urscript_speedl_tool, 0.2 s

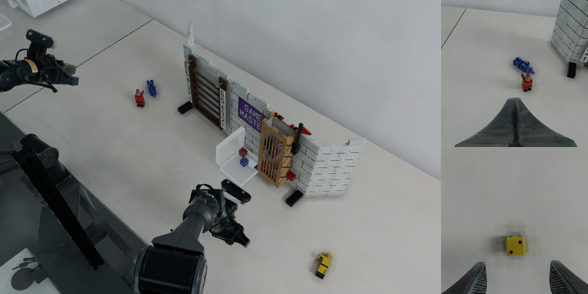R 3 939 453, 17 97 19, 76 -1 -65, 53. L -407 721 816, 39 58 72, 88 1 -48, 0. Camera 1010, -1 79 61, 100 1 0

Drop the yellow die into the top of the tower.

speedl(in_tool([-0.004, -0.004, 0.108, 0.03, 0.04, -0.01]), a=5) # right
rq_move(119) # right
speedl(in_tool([0.000, 0.000, 0.000, 0.00, 0.00, 0.00]), a=5) # left
rq_move(255) # left
